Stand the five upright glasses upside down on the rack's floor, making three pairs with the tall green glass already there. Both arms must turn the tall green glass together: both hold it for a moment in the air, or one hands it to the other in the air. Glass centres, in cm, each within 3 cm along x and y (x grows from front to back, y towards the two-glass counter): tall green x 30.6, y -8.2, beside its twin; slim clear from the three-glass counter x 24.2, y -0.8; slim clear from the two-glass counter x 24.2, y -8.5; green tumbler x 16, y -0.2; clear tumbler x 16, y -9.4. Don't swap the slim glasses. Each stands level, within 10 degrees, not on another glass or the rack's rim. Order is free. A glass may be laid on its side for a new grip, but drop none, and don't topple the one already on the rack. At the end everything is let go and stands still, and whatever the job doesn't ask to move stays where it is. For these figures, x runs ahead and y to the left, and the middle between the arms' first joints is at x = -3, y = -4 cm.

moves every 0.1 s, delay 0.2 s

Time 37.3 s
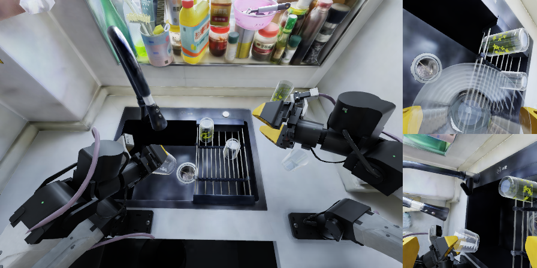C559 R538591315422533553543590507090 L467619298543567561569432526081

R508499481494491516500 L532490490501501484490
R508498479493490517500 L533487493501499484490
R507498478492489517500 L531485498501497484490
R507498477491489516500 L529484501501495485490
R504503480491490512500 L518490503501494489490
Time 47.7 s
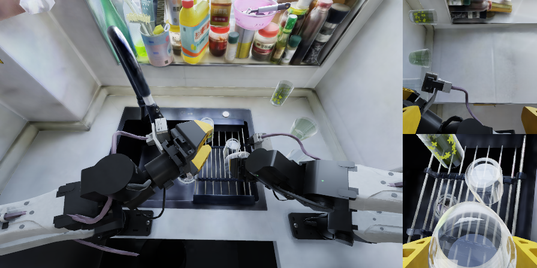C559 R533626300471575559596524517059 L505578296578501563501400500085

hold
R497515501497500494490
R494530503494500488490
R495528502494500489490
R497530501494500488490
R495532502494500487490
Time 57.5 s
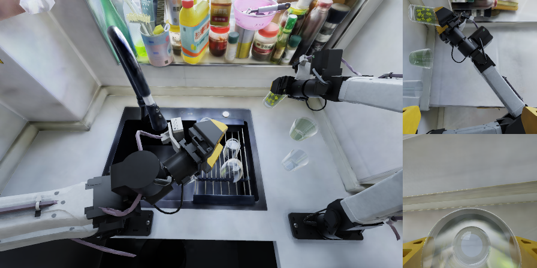C559 R578617372478568570595532498062 L512581298577502563502400501085

R470476468501498522490
R466473467501497522490
R463473464501497523490
R465475464500497522490
R466475462500497522490
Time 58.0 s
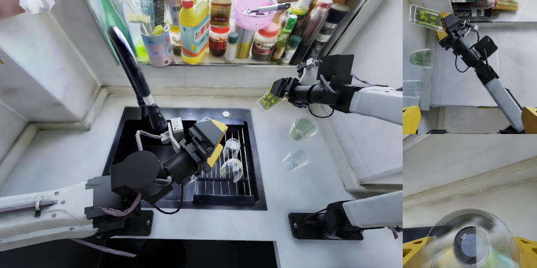C559 R568611360462561569584555498062 L512581298577502563502400501085

R466475461499497523490
R467476461499497522490
R468476460499496523490
R469477459498496523490
R471480460497496522490
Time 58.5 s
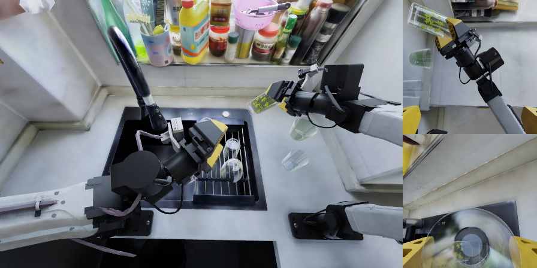C559 R559604349449551569570571499062 L512581298577502563502400501085

R471479459497496522490
R472479458497496523490
R475481460497496522490
R477481459496496522490
R478482458495496523490
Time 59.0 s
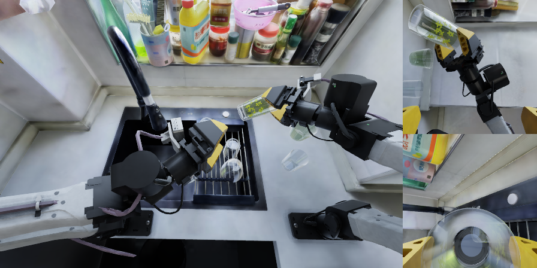C559 R548596336435536567550587502062 L512581298577502563502400501085

R481484463495496521490
R484484465495496521490
R486486467495497519490
R488488468495497518490
R492491477496498514490
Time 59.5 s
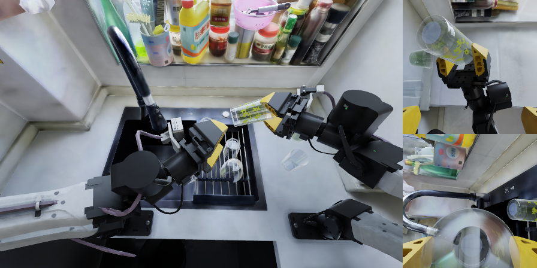C559 R540589321424519562525597502062 L512581298577502563502400501085

R495493482496500512490
R496495484496500511490
R497494484498499511490
R498494486498500510490
R498496487498499508490
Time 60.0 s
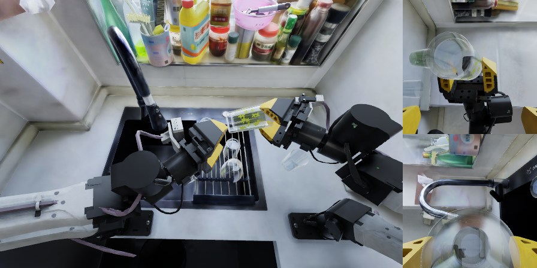C559 R537585315420510560512599499062 L512581298577502563502400501085

R498496487498499508490
R499496488499500508490
R499496487499500508490
R500498490499500506490
R501499493499500504490
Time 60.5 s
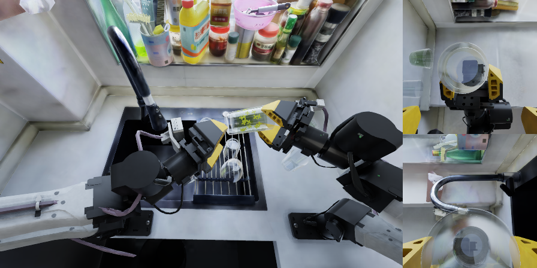C559 R536583312419506558505600498062 L512581298577502563502400501085

R501500495500500503490
R501500495500500503490
R500500495
R500500495
R500500496
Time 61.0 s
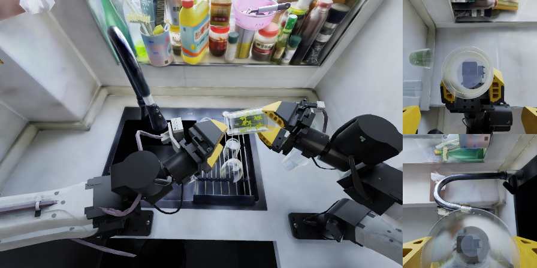C559 R536583311419504558503600497062 L512581298577502563502400501085

R501500498
hold
hold
hold
hold
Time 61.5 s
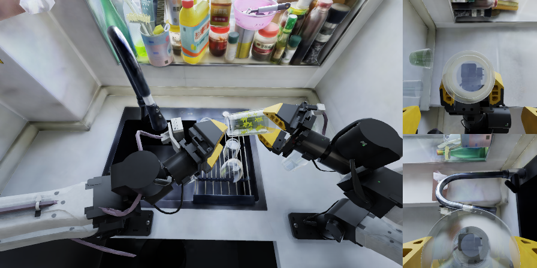C559 R536583311419503559501600497062 L512581298577502563502400501085

L511502510
L522503519
L529503525
L530508526
L523505519
L517499514
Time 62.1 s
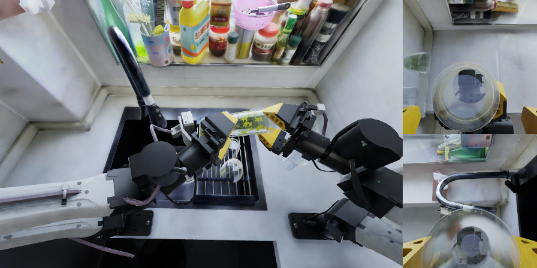C559 R536583311419503559501600497062 L521582306576503565503400501085

L509500507
L504501504
L501501503
L501501503
L501501503
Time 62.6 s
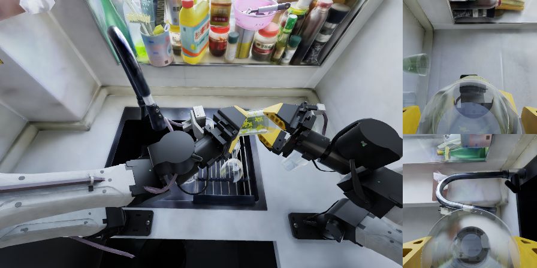C559 R536583311419503559501600497062 L524582308577503564503400501085

L501501503
L501501502500500500460
R501500499 L500501501500500500460
L500500501500500500478
R502499499 L500501501500500500486
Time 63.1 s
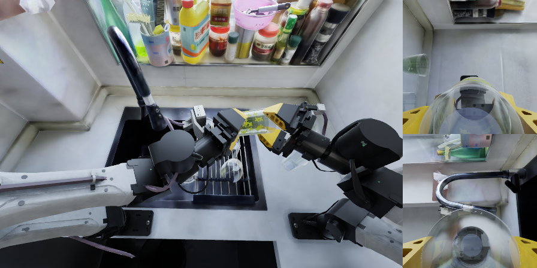C559 R536583311419503559501600497062 L525582308577502564502400501057

R504499497500500500525 L499501500500500500486
R506499495500500500525 L498501499500500500486
R515501490500500500517 L494501497
R523507485 L490501494
R524513485499500493500 L490506496500498506490
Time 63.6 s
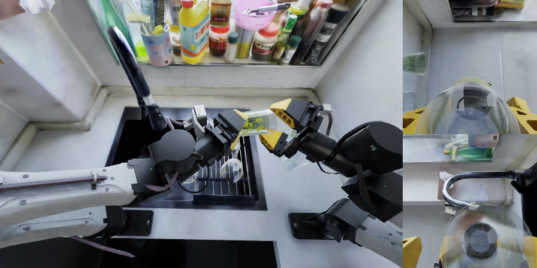C559 R538580308419499559499600500086 L525582308578502562502400501057

R520516485501499488500 L490510499501498512490
R515523489502499481500 L494512505502497518490
R515520490505499477500 L498505510504498520490
R514515492508499475500 L501493517505498519490
R515508493511499474500 L504491521505499519490
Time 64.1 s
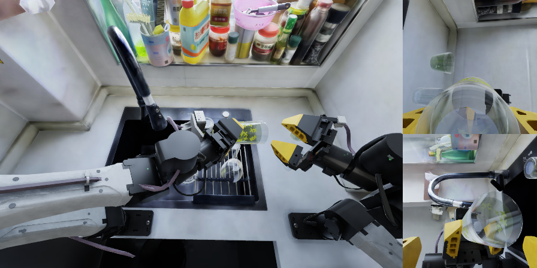C559 R548592302422519560519598493086 L523593309574526562528404506057

R516509495511498473500 L506497522504499521490
R519511498511499472500 L507501523503500522490
R521512500510500472500 L507501524503501522490
R521513501509500471500 L507500526503501522490
R523514502508500471500 L507500527503502522490
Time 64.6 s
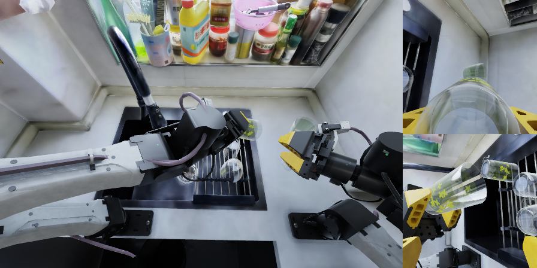C559 R554600297430541558550587498086 L525597318560550562559419509057

R525515503507500470500 L506501528503502523490
R526516503506499470500 L505503529503502523490
R527515504505499469500 L504504529503501523490
R528515504504499469500 L502506529504501524490
R529514504504499469500 L499508529504501525490
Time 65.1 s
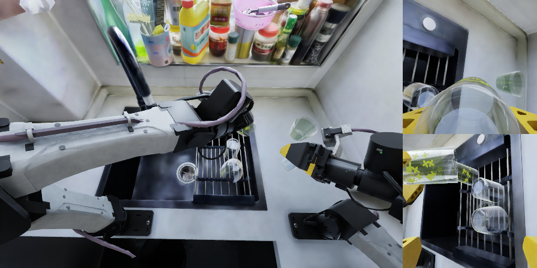C559 R561607296445559559574567502086 L527603327543569558580441510057

R531514504504499469500 L497510527504501525490
R530512504503498469500 L496511526504501525490
R523507503502498477500 L496505519505501518490
R521505503502498479500 L495505516506501516490
R520504502501498480500 L494504513505501515490
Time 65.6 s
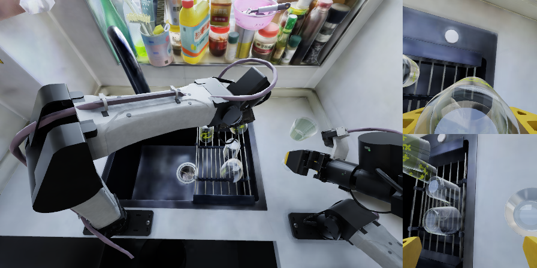C559 R571614297467573560592538503086 L528611335521581555595469508057

R520504502500498480500 L494506513505500515490
R516502501500499484500 L495504510504500512490
R515501501500499486500 L495502508504500509490
R514500500500499487500 L497500507504500506490
R514501500499499487500 L498500506504500505490
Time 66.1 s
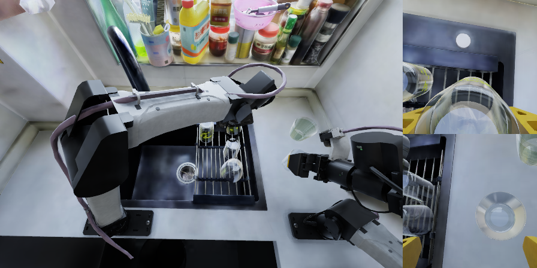C559 R577616297481577561598520505086 L527616338511583554598483506057

R513502500499499487500 L497502506504499505490
R513502500498498487500 L497503506503499505490
R513502499498498487500 L498503506503499505490
R510501499498499490500 L498499505504499504490
R508500499498500493500 L497497505504499503490
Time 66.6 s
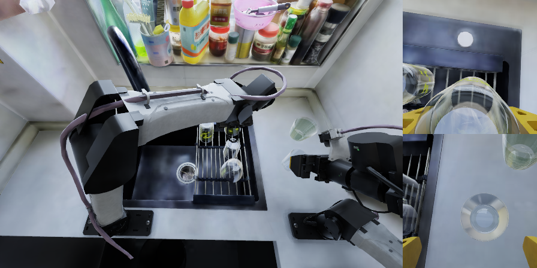C559 R580617298489579560599510506086 L528619338509584554599486506057

R505500499498500494500 L496494504504499503490
R504500498498499495500 L496494504504499503490
R504499498498500496500 L497494504504499503490
R505499498498500496500 L496494504504499503490
R503498500 L497495504504500503490
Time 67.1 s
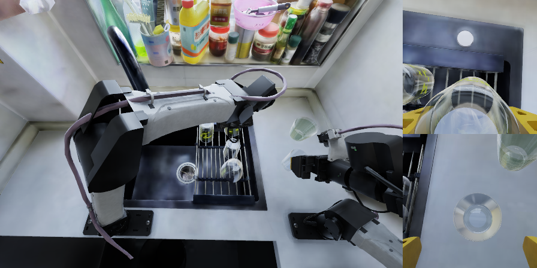C559 R581618298492579560600505506086 L527620338508584554599486507057

R502498500 L498496502503500502490
R501498500 L499497501
hold
hold
hold
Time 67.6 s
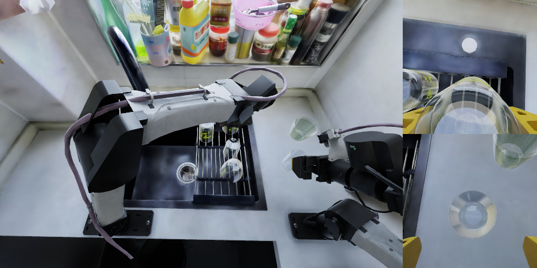C559 R582617297494580560600503506086 L526619340505582557599489507057

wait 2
R499512506497500500500 L503514500498500502490
R498524512494500499500 L505529501496500505490
R497526510494499499500 L504531502496500505490
R499538506491499498500 L502540500494500507490
R499541509491499498500 L503542501494500507490
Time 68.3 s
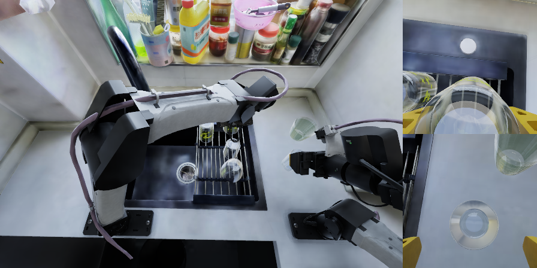C559 R581619301495582558600501507086 L527624341503583555599492507057

R501536506492500499500 L504532501496500505490
R502532500492500499500 L502529500496500505490
R501525500494500500500 L502523500497500504490
R501520499495500501500 L502518500497500503490
R502517495496500501500 L500516499497500503490
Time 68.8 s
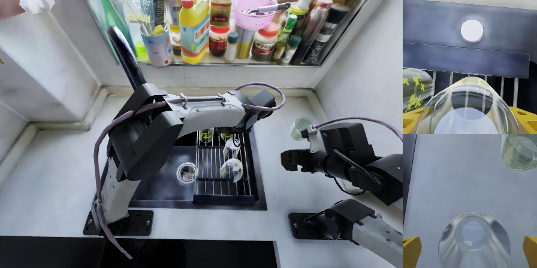C559 R581629306497585552600499507086 L529635342497586551600499507057

R501512494 L499512498498500502490
R501510495 L500509498
R501510495 L499507498
R501510496 L499507498
R501507496499500501460 L499507498
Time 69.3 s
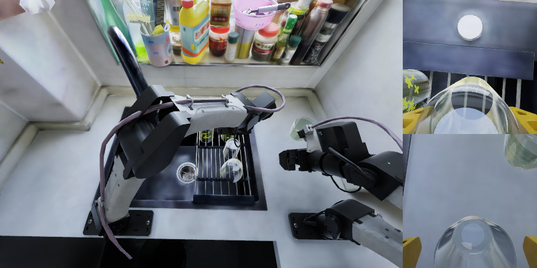C559 R581631306497586551600499508086 L529637342496586550600501507057

R500502498500500501460 L499507498
R500495500503500502479 L499507498499500501514
R500490500505501502487 L499505498499500501514
R496486502506501505487 L500499498500500500511
R491484504506501508487 L500494498500500499500
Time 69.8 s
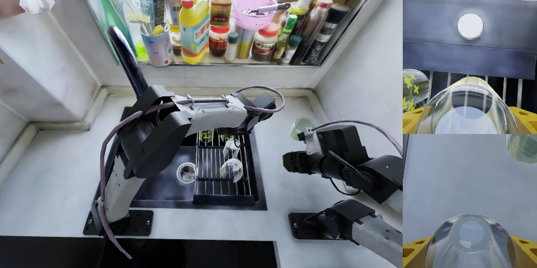C559 R581632305495586551600501508060 L529638342495586550600501507069

R485481506506502512490 L500480498502500496500
R479479508506502516490 L500465499504500493500
R476476510506503519490 L500451499506500491500
R473474511505502521490 L500441498507500489500
R476476510504501519490 L498450497506500491500
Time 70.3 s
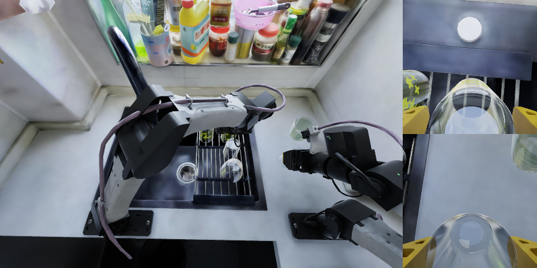C559 R577627307487581558599512506060 L529633342498585552600498507069

R472473510504501521490 L497455492505500488511
R469470511504501524490 L498458488504499484511
R475473509504501519490 L497467488502499486506
R472472508502500521490 L499467482502499482500
R469469508502499524490 L500469477501500479500
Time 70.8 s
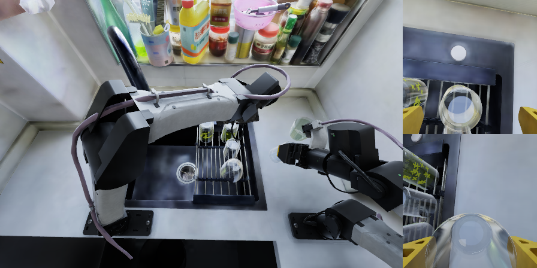C559 R569623309470574560594534504060 L530614342511579561598480507080

R464466508501498529490 L498470469500500476500
R463466506500497530490 L498467466500500473500
R463467503497496531490 L496471463500501473500
R465468501496496531490 L495477461499501473500
R467470498494495530490 L493482459498502474500
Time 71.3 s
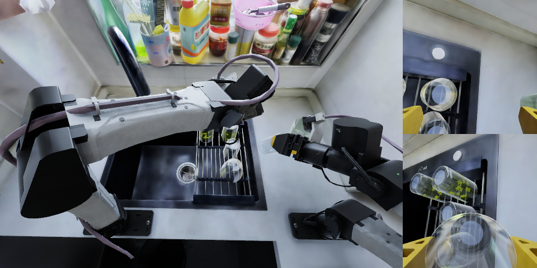C559 R559614313449559563579560507060 L530601335534567567587450506080

R468472496492494530490 L491485458497502474500
R470475493490492528490 L489487459497503474500
R471475492489492528490 L489488459497503474500
R473473491490491527490 L487491459497503474500
R474472490489490526490 L486492460497504475500
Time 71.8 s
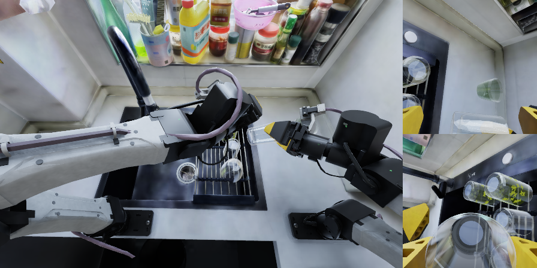C559 R548603315428538559553584510060 L527591322556547569563422502080

R475472488488489525490 L484494461497504475500
R476473487488489524490 L483494464497504476500
R482481488490491517490 L488500474496503484500
R485484488489491514490 L488502478497503486500
R486484489491491513490 L488501480498503486500
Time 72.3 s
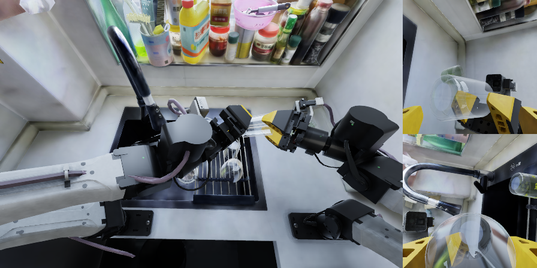C559 R540592314415517550524597508060 L521584309570524567533405500080

R486481490493491513490 L486502479498503487500
R488486490493493509490 L490502484497502491500
R490489491493494507490 L491504486497502492500
R491488492495494507490 L492504488498502492500
R492486493497494507490 L491504488498503492500
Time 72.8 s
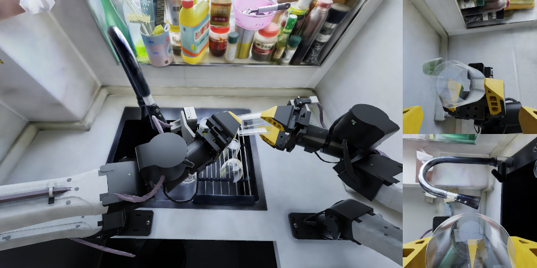C559 R537589312410511543512599501060 L518582304574512566516401500080

R492487493497494507490 L492504488498503493500
R492488493497495506490 L493504488498503494500
R492488493497495506490 L493504488498503494500
R492489493497495505490 L493505489498503495500
R493492495497496504490 L495507491498503497500
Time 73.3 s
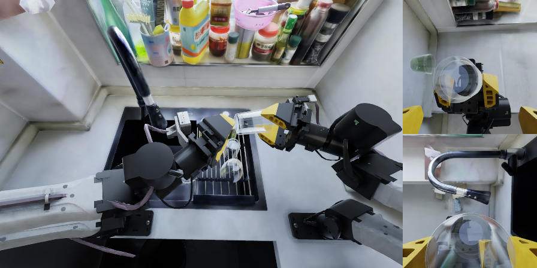C559 R535585311408504540505600500060 L515580301576504565505400500080

R494494495498497503490 L497508493499503498500
R495494496499497502490 L498508494
R496494496 L499509494
R496494496 L499510494498503501500
R496494497 L499509495498502501500
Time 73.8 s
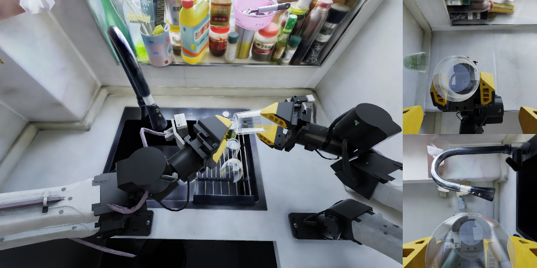C559 R535584311407503538502600497060 L514579300576501565501400500080

R497494497 L499507495
R498494499 L500504497
R499494500 L500503498
R499494500
R499494500
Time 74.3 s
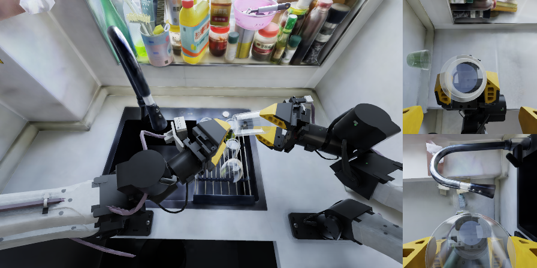C559 R534584310407503536502600496060 L514581299576502565502400501080

R499495501
R500495501
R500495501
R500496501
R500497501
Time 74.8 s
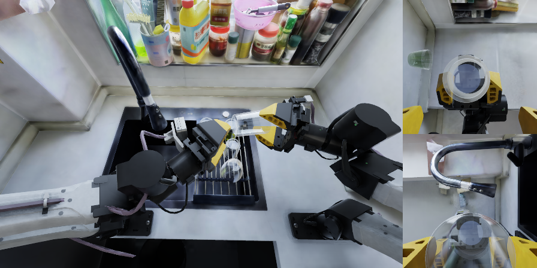C559 R534583310407503536501600497060 L514581299576502564502400501080

hold
hold
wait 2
L511501509
L523501519
L531500525
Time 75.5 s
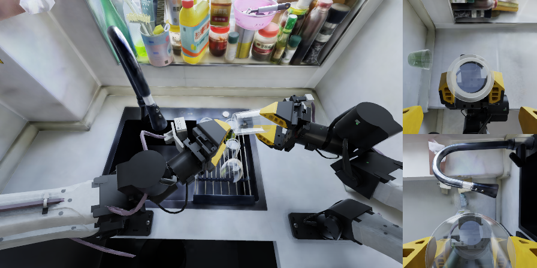C559 R534583310407502536501600497060 L514581299577501564501400501080

L534496527
L527487521502501497500
R497501495 L524485515502503497500
R497500494501497500490 L515488509502503498500
R499500496 L508488507
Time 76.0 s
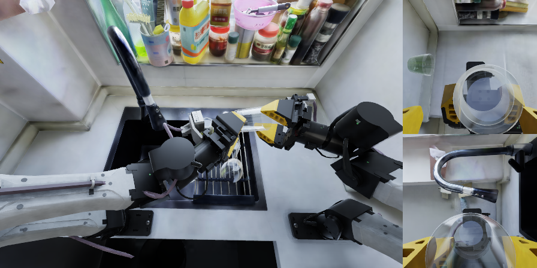C559 R534583311407502538501600497060 L525585307577505564504400503080

R500500498 L505489506
L504489506
L504489507
L504489507
L503490505502499499460
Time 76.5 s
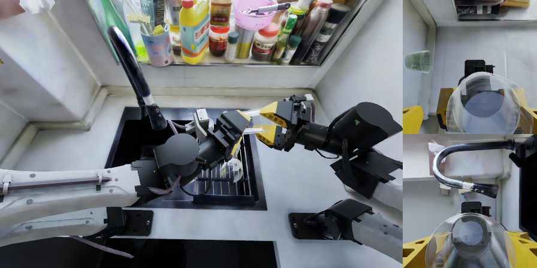C559 R533583310407502536501600497060 L526584308578504563503400502080

R502502500 L502493503501499499460
R502502500 L501500501500499501479
R502503500 L500504501500500502484
R505503498499500499525 L499504500500499501484
R508503497499500499525 L498504499500499501484
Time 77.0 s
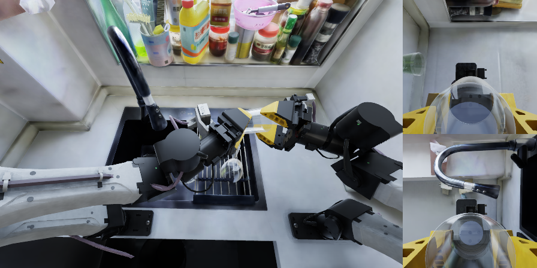C559 R534582310407501536501600498060 L527581309577501563501400501056

R519504493499499499517 L495503496
R528508492 L490499494
R530515494500502496511 L488503496502498504490
R526522497503504492511 L487509498503498509490
R521535504504506487506 L489512500506498513490
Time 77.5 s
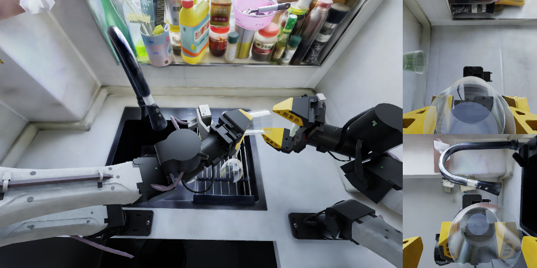C559 R541579307407499538500600502088 L527582308578504562504400501056

R519543510505507483500 L490507502509499514490
R518546514507509479500 L491506505511499517490
R518546517509509477500 L492505509512500518490
R520543521511510475500 L493501511513500518490
R522542524511511474500 L495498513513501518490
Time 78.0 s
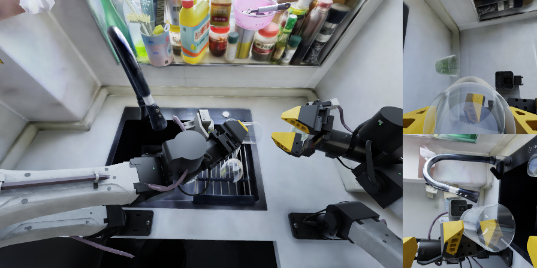C559 R548590309411514544520598508093 L524595309574524563533406496056

R525540525510510472500 L496499514512502519490
R527537525509510471500 L496502514512503520490
R530533525508509471500 L495503514511504520490
R531531524508509470500 L494503513511505520490
R534529523507508470500 L491502513510505520490
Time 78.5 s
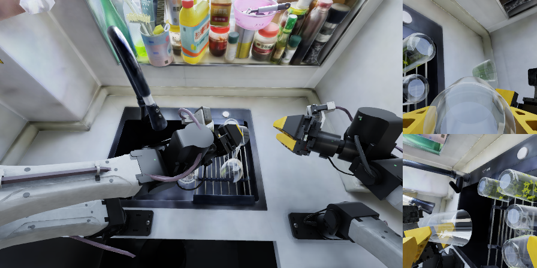C559 R556605317426538556554583514093 L520604314564542564564425485056

R537529521506508470500 L490502513510506520490
R540527520505508470500 L489502513509506520490
R542525518504507469500 L488502512509507520490
R544523516502507469500 L487503512508508521490
R546521514502506469500 L487503512508508521490
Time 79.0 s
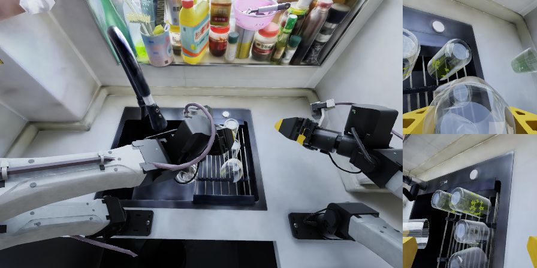C559 R569613324448556565580558514093 L513613317551559562584452476056

R547518512501506469500 L488504511507508520490
R548517510500506469500 L488505510506508520490
R536513507499504477500 L494499509505506513490
R534512504498504479500 L497498510505504509490
R533510503498504481500 L498497510504503507490
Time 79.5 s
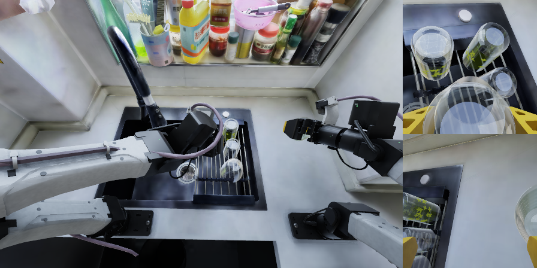C559 R582617328470566568594531512093 L507621319539571558591477467056

R533509502498505482500 L497499509503502508490
R526510500497504486500 L498497508504501505490
R523509499496504488500 L502495509504500502490
R521508499496504489500 L502494509504499501490
R520507499496504490500 L503495509503498500490
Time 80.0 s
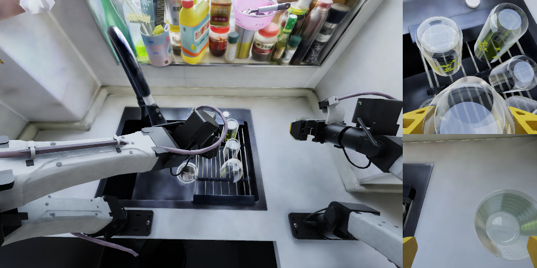C559 R590618329484569570599511511093 L506625319534576556591487462056

R520508499496504490500 L502494509503498500490
R519508499496504491500 L503494509503497499490
R519508498496504492500 L503494509503497499490
R518507498496504492500 L503495508503498499490
R515506498496504494500 L503493508503498499490
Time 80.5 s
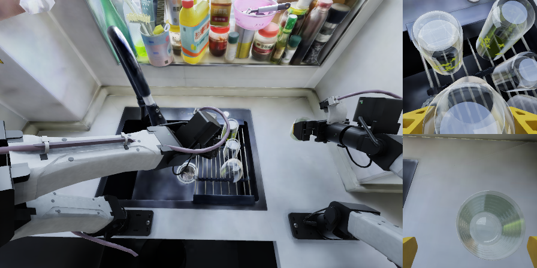C559 R594619330492571570599502510093 L506627320532578554592489462056

R512506498496504496500 L503490508504498498490
R510506498496504497500 L503489508504497498490
R509507498496503498500 L502489508504497497490
R509507497496503499500 L502488508504497497490
R508507497496503499500 L502489508504497497490
